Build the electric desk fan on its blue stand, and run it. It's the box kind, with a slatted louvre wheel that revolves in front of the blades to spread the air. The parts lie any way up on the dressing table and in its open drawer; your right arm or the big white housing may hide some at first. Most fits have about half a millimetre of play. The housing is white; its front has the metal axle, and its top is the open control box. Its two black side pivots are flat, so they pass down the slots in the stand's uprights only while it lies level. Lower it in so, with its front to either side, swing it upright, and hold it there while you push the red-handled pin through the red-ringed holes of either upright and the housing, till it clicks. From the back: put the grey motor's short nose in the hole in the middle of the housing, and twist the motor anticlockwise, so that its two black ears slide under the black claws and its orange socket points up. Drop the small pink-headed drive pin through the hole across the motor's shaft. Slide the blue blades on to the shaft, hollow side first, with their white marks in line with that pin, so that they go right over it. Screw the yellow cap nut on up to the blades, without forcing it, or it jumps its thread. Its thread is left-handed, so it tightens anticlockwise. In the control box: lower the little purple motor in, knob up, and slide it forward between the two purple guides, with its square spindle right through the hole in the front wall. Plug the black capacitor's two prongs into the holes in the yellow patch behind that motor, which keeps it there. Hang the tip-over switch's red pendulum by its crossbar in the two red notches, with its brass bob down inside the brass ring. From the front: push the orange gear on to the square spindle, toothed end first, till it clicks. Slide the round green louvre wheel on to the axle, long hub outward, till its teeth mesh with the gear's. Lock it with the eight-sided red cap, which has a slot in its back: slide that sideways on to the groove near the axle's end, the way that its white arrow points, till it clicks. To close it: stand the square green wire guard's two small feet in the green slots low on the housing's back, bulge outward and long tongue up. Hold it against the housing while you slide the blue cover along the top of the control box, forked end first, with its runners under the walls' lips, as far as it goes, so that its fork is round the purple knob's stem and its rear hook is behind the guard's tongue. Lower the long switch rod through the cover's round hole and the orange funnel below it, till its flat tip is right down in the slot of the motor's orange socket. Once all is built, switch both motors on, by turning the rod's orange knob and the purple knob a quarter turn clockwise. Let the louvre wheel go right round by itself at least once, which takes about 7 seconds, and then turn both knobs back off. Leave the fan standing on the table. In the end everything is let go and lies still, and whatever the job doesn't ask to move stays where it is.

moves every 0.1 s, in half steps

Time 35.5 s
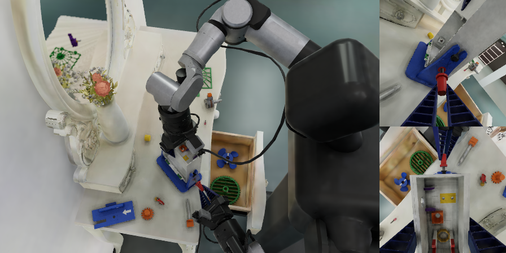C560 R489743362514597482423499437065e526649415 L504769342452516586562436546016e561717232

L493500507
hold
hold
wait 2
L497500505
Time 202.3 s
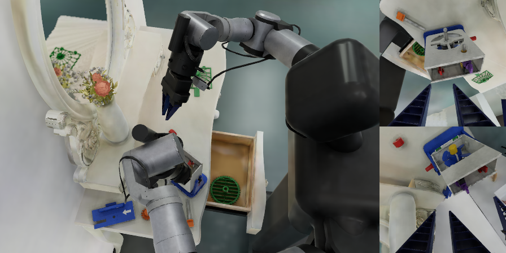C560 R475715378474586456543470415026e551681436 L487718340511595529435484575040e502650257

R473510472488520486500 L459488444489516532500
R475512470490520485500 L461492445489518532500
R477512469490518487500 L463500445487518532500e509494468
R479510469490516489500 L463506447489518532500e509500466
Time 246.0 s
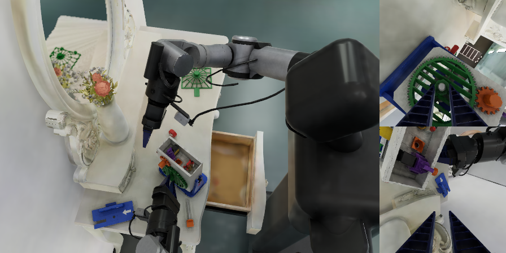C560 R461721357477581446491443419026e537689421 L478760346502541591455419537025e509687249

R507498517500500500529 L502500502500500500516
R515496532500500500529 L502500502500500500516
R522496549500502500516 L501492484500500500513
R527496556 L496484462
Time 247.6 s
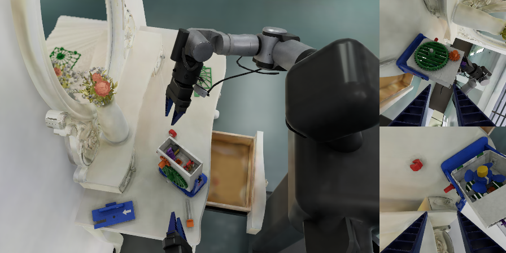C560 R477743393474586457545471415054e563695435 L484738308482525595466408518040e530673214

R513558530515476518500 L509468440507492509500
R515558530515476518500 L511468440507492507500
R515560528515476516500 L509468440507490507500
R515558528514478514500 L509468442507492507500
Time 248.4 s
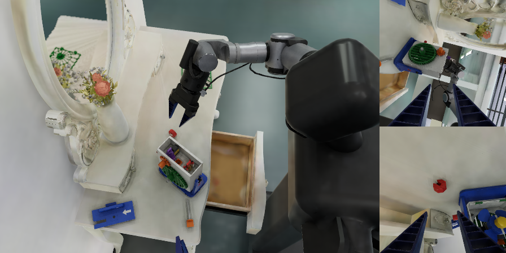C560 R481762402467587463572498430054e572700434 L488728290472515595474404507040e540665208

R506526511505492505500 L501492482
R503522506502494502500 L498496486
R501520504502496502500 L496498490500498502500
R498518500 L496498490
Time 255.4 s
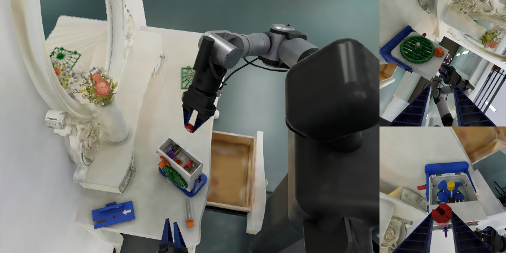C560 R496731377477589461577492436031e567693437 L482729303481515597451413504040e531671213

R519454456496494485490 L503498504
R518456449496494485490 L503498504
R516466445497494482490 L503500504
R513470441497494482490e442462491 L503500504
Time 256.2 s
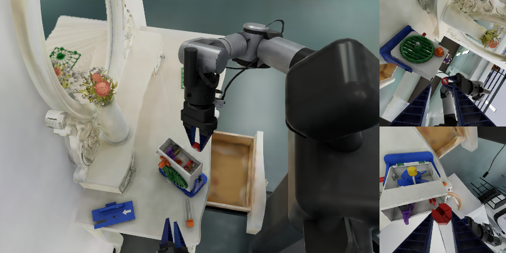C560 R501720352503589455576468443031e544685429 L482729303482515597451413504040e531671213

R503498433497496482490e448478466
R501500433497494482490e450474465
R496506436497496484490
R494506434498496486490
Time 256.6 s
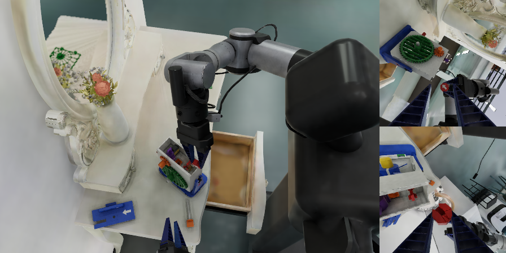C560 R502720340514587453573459446031e535683421 L482729303482515597451413504040e531671214

R486508435499498492490
R480512438
R474516441e469488458
R471518444e471486456
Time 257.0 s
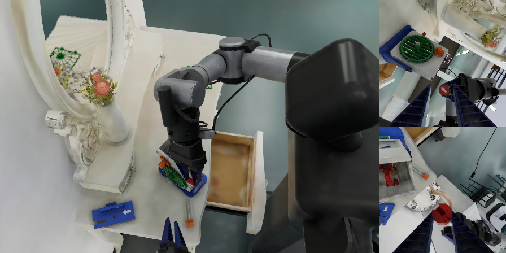C560 R497723325517586452572456447031e527683410 L482729303482515597451413504040e531671214

R464522451
R461524456
R474516476
R477514481
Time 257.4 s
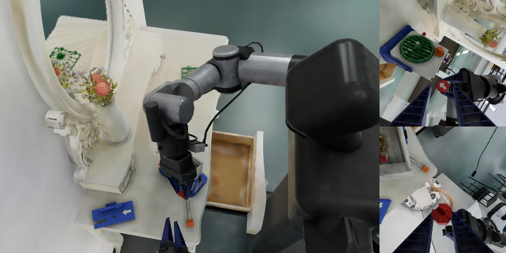C560 R490727318517586452572456447031e523682402 L482729303482515597451413504040e531671214

R472516478
R474516476
R482510487
R486508490
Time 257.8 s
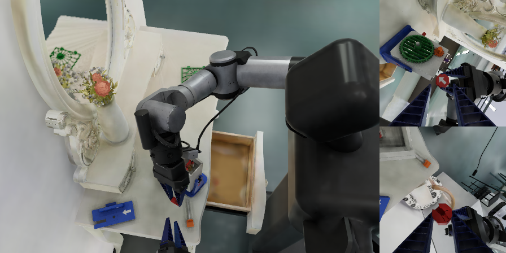C560 R486729314517586452572456447031e521682396 L482729303482515597451413504040e531671214

R486508488
R488508488
R489506492
R491506491
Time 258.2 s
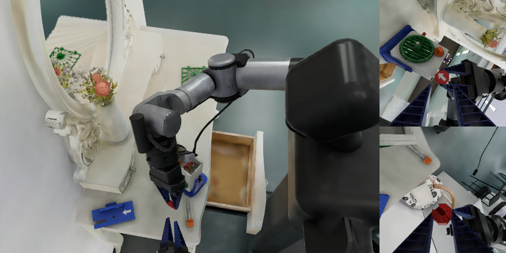C560 R483731312517586452572456447031e520682393 L482729303482515597451413504040e531671214

R491506491
R491506493
R491504493
R495502495
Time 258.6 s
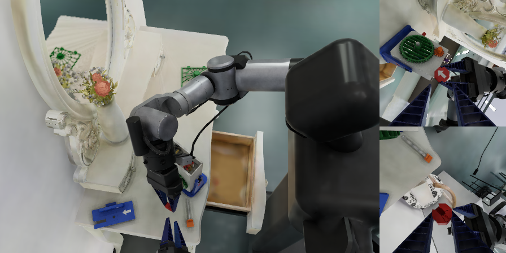C560 R482732311517586452572456447031e519681391 L482729303482515597451413504040e531671214

hold
hold
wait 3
L498502514
L496504527
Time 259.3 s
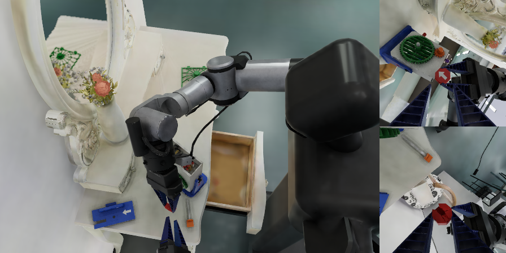C560 R481732310517586452572456447032e519681391 L482730305482515597451413504040e531672214

L495500529498502500500
L497500517
L498500512
L498504514
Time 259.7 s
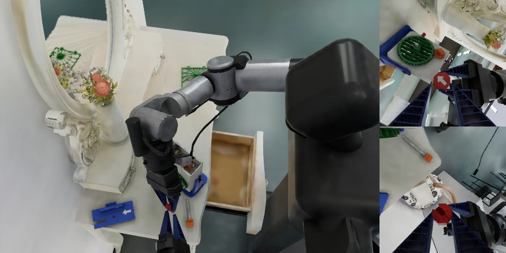C560 R481732310517586453572456447032e519681391 L481730309482516597451413505040e529673215

L499502516
L498502514
L496500513
L496500515
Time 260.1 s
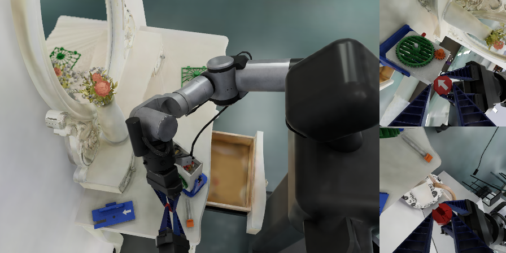C560 R481732310517586453572456447032e519681391 L481731312482516597451413506040e528674216

L496498511
L499498504
hold
hold
hold
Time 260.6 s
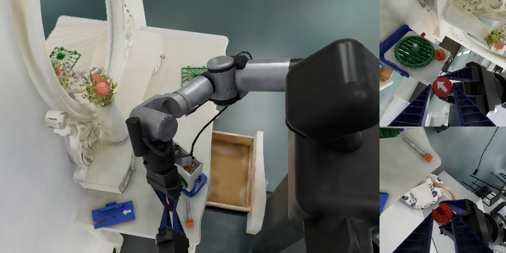C560 R481732310517586453572456447032e519681391 L480730313482516597451413505040e528674216

L498500500500498500460
L498500500500498500460
L500500500502500500469
L500498500502500500469
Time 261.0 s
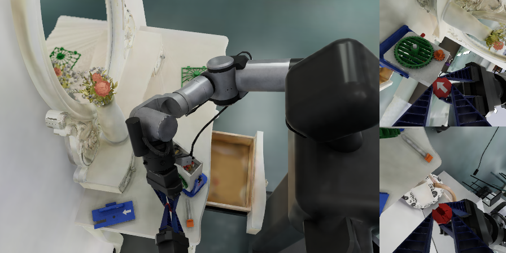C560 R481732310517586453572456447032e519681391 L480730313482516597451413505032e528674216

L500498500500500500469
hold
hold
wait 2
R500500500500500500514
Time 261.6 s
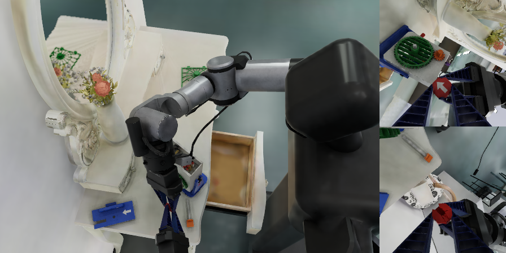C560 R481732310517586453572456447032e519681391 L480730313482516597451413505032e528674216

R500500500500500500514
R500500500500500500512
hold
hold
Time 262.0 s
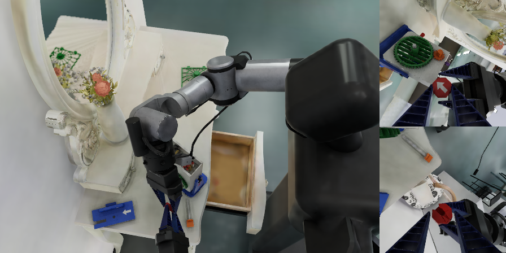C560 R481732310517586453572456447045e519681391 L480730313482516597451413505032e528674216

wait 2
R497486509
R494472515
R490466528505502505500
R489466534509504509500
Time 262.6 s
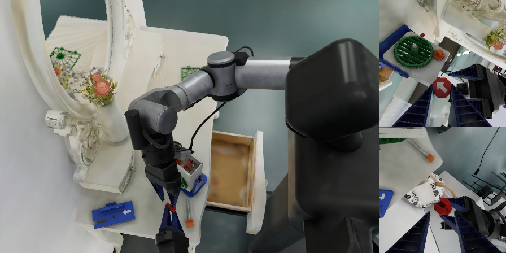C560 R480726314515588454573459445045e519678393 L480730313482516597451413505032e527674217

R489470534512504510500 L494514513493504497490
R491472534514506512500 L488526526489508496490
R493478533514506514500 L482536539485512494490
R493482532514504514500 L479544544481514493490
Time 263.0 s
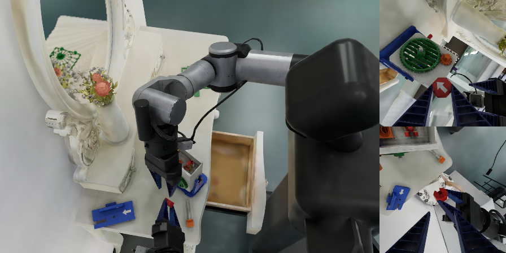C560 R478721321505592462573471438045e519673398 L478736319490525596448416516032e521675223

R494486527514504512500 L475544547479514495490
R496486523512504510500 L475544545479512495490
R497490521509504507500 L477544546479512495490
R495492517507504507500 L479544546479514495490
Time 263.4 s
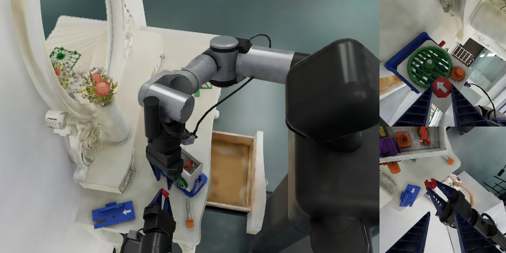C560 R477718325498595469572480434045e519670400 L474745329501539592446423534032e512676235

R498496511505502503500e500478510 L486526527488508498490
R499498508504500501500e499478508 L489520522492506499490
R498498511 L494528527489506496490
R497498509503502504500 L495522533491506497490
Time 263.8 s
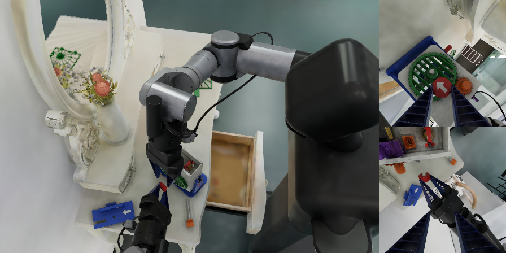C560 R477717327496596471572483433045e519667401 L472750336506546589446427542032e507677244

R499500506 L495516517494504499490
L504510514
L508506515
R499500504 L513504516
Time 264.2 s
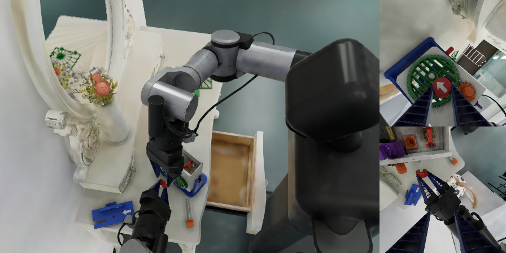C560 R477717327495596472572484433045e519667402 L472752339507548588446428544032e506678248

R499500504e500486502 L512504514
Re498486502 L510504513
R498500502502500502500 L510502515
L510502513e504510497
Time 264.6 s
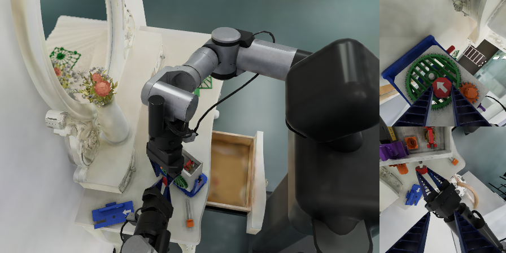C560 R476717327495596472572484433045e519666402 L474752341507548587447428544032e506678248

L508502513e504512497
L503502508
L503502504
hold
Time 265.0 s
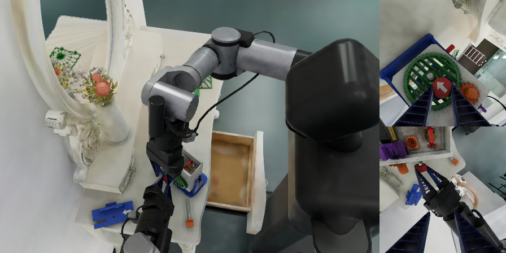C560 R476717327495596472572485433045e519665402 L475752342507548588447428544032e506679248

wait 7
L502504502502502498490
L503508504
L498510502
L498508502
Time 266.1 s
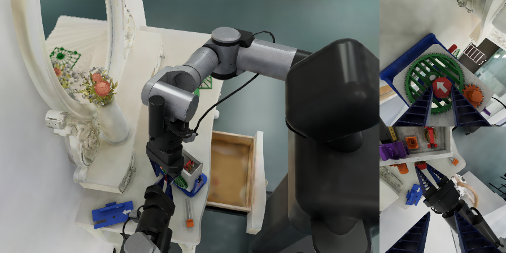C560 R476717327495596472572485433045e519665402 L475754343509547588446428544032e506681249

L500508500
L498508498
L498508500
L498508500
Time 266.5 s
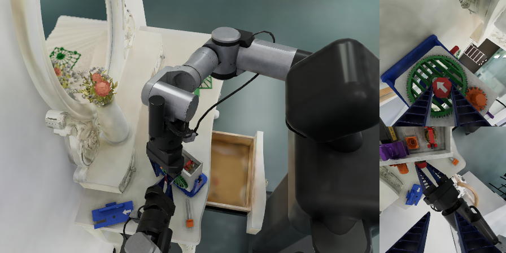C560 R476717327495596472572485433045e519665402 L475756343509547588446428544032e507683250

L498510498
L498510498
L500506500
hold
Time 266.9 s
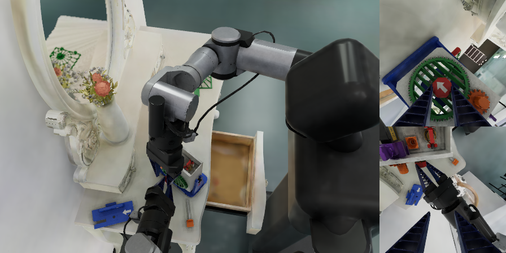C560 R476717327495596472572485433045e519665402 L475758343509547588446428544032e507684251

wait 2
L500504500502500500490
L500508500
L500510500
L500508500
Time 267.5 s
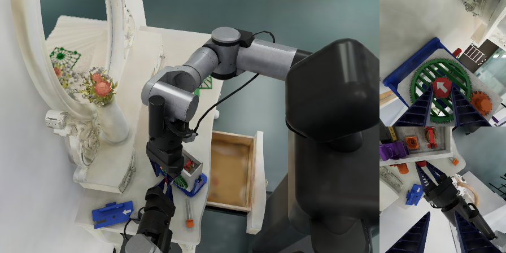C560 R476717327495596472572485433045e519665402 L475759343509546588446428543032e507685252

L500508500
L500506500
hold
hold
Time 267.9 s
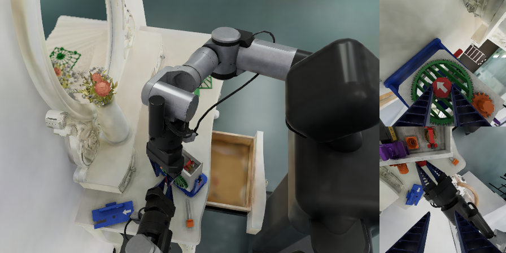C560 R476717327495596472572485433045e519665402 L475760343509546588446428543032e507686252

hold
hold
R504502510504486501540 L500502500502500500516
R507504517507470503540 L500502500502500500516
R507504519506466501528 L498494488500500498514
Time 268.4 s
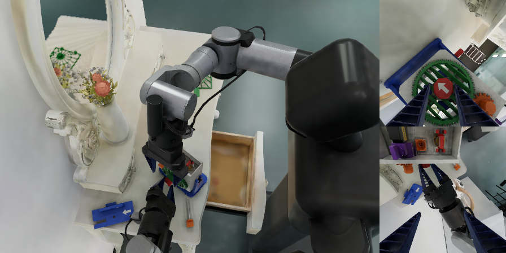C560 R477718330497597475582488444082e519665402 L476761343509546589446428543046e508687252

R507504519506468501509 L494484475
R507504517505468503500 L493480467
R509506517505466503500 L497480466
R507506519507466503500 L497480466
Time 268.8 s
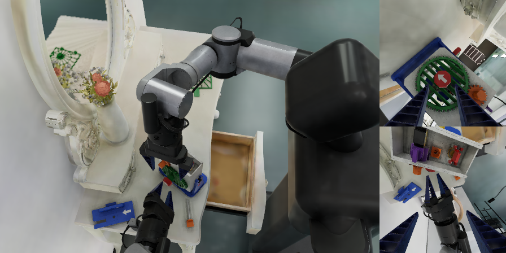C560 R479719334500598479594492467087e519664403 L474757336509546589445428543047e508684248

R507506519507466503500 L497482466
R509504519504466501500e501482504 L498484472
R509504519504468501500e501480504 L498486476
R503504522507468505500 L499486480
